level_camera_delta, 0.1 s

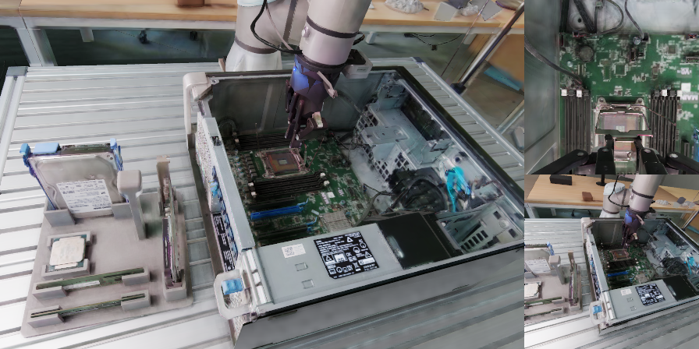R 125 403 448, 1 100 0, 29 0 -96, 20. Camera 496, 12 75 65, 99 -15 0

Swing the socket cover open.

R529500508500500500501
